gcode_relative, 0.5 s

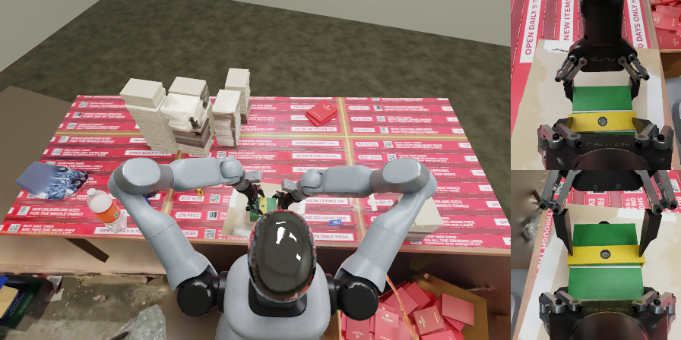R 410 5 39, 1 53 -85, 100 -2 0, 92. L 411 37 87, -1 -42 -91, -100 4 -1, 87. Camera -154 36 1192, 56 3 -83, 3 -100 -2

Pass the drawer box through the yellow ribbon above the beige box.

T1 G91 G1 X0.1 Y1.8 Z-0.3 A-0.1 B0.0 C1.1 S56.7
T2 G91 G1 X-1.2 Y1.1 Z-2.1 A0.2 B0.3 C0.0 S85.6
